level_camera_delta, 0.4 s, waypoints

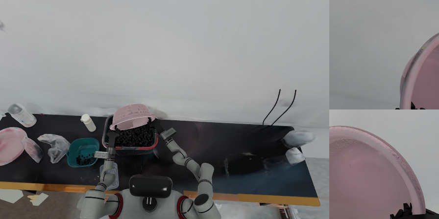R -74 1140 671, -62 -14 77, 76 14 64, 5. L -300 1141 604, 10 -36 93, 98 -14 -15, 6. Camera 1434, 2 84 54, 100 -2 0

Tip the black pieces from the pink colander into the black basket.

R497501504495500499495 L495500506495500497494
